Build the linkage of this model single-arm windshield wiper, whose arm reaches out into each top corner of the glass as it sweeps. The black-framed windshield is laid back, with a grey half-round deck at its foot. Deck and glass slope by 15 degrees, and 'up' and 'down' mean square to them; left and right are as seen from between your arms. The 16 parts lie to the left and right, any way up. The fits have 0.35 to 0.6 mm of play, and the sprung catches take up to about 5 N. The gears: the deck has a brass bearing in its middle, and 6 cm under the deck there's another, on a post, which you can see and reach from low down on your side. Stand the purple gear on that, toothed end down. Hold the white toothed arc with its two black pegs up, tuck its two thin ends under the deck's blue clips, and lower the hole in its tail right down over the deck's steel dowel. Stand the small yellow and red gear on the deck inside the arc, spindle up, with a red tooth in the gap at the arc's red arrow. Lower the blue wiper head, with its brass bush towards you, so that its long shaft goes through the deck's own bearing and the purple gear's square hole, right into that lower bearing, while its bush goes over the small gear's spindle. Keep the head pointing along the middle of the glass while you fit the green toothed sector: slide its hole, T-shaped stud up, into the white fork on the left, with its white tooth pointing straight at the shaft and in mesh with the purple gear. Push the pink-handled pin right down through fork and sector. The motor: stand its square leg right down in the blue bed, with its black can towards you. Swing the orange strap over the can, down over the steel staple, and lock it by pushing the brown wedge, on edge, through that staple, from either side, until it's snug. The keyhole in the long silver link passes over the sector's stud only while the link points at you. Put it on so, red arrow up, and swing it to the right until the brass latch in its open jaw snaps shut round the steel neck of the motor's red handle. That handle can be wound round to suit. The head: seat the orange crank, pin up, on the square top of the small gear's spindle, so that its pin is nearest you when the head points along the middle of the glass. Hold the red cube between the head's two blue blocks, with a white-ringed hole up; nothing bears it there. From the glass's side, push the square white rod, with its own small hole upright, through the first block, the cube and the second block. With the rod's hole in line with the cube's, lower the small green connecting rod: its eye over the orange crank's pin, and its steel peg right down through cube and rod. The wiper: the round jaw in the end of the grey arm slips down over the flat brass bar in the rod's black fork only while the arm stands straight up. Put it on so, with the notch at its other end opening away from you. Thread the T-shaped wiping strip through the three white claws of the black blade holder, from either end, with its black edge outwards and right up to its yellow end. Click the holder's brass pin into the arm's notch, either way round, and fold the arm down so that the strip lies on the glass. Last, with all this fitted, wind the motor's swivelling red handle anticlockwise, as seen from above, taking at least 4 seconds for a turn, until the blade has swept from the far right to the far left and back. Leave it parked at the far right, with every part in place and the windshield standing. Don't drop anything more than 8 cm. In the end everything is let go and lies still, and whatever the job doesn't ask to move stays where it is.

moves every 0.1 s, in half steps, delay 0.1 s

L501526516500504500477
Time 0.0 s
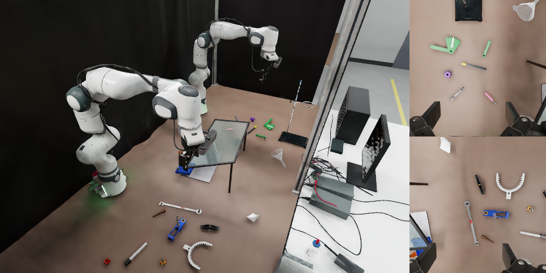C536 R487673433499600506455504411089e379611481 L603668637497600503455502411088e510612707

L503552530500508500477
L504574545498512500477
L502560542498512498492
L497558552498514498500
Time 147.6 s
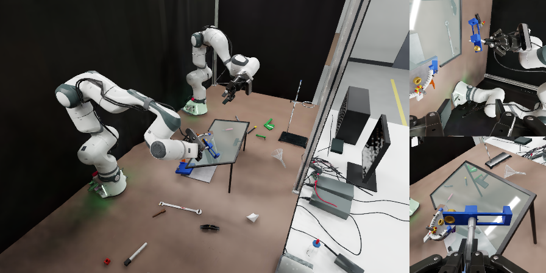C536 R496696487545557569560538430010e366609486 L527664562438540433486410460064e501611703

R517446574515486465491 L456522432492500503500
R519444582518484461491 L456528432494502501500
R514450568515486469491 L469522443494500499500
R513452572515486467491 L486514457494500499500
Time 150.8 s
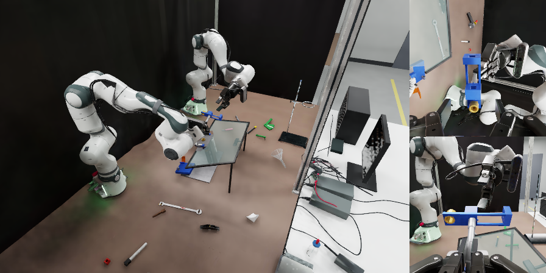C536 R502680526542513590590504457010e373610486 L519668549437536431487408464064e504613697

R496498498 L498502504
R496498498 L498502504
R496500500
R496500500
R496500502
R496500502
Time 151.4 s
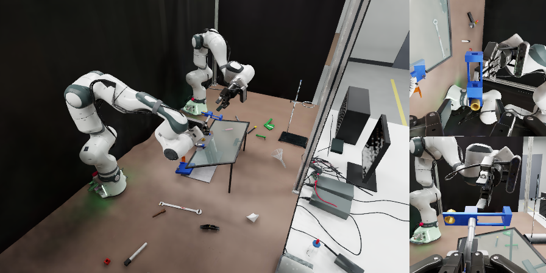C536 R502680525542513590590504457010e373610486 L519669550437536431487408464064e504613697

R496500500
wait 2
L487508485498502502500
R496500502 L476514472
R496500502 L477516470
R496498502 L473520461
L476522460
L478524458
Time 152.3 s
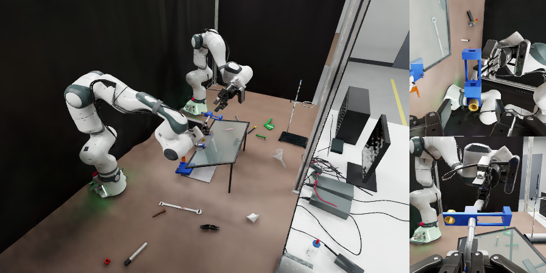C536 R502680525542513590590504457010e373610486 L515669548437536431487408464064e503613697

L484520460
L488518461
L492514461494502501500
L494510461494502501500
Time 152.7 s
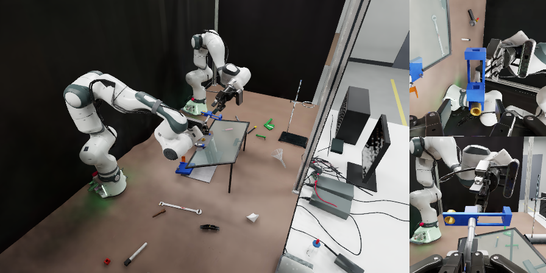C536 R501679526542513590590504457010e372610487 L512672546437536431488408463064e503613695

L492510461494504499500
L490512459494504499500
L492510459494504499500
L496508461494504499500
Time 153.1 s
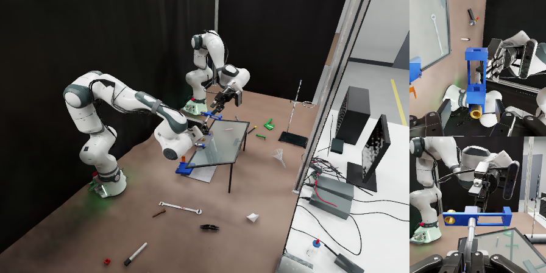C536 R501679526542513590590504457010e372609487 L511673545437536431488408463064e503613694

L499506466494504499500
L501504468494502499500
L501504470494502499500
L501504470494504499500
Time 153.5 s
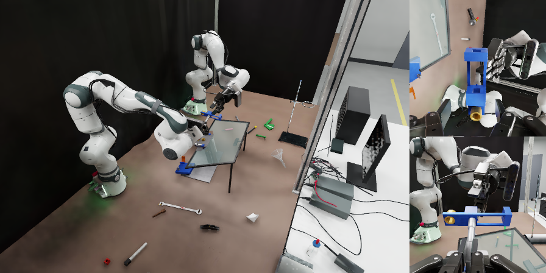C536 R501679526542513590590504457010e372609487 L510673544437535431488408463064e504614693

L500504474
L502504480
L503502488
hold
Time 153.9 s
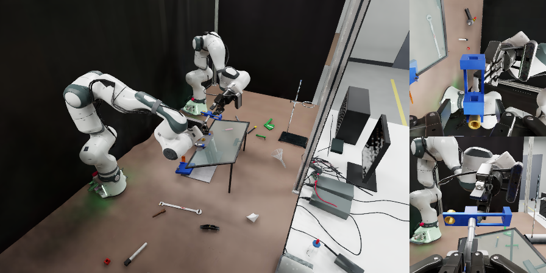C536 R501679526542513590590504457010e372609487 L510674540436534431488407465064e505615691

L500496504
L497496508
L495496510
L497498510
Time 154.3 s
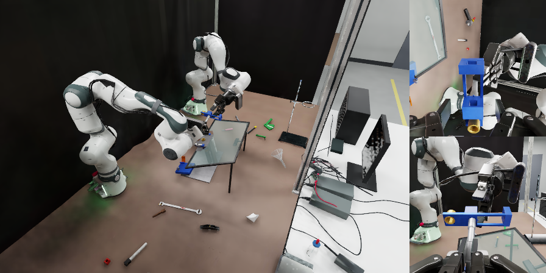C536 R501679526542513590590504457010e372609487 L510674539436534431488407466064e506616690

L497498510
L497498510
L497498510
L499498510
L499498508
L499500508
L499502508
L501504508
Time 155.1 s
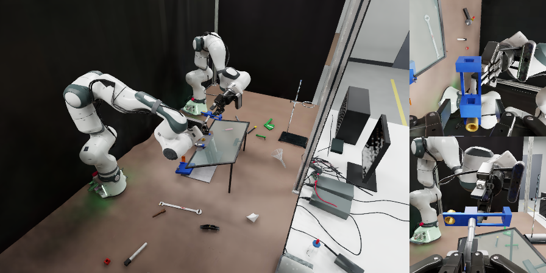C536 R501679526542513590590504457010e372609487 L510673539435533431487407466064e506616690

L501502506
hold
hold
hold
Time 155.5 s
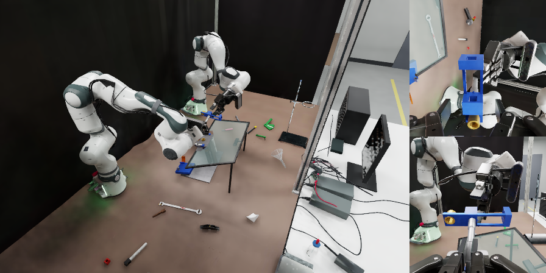C536 R501679526542513590590504457010e372609487 L510674540436534431487407466064e506615691

hold
L500500498500500500460
L500500498500500500460
L500500498500500500460
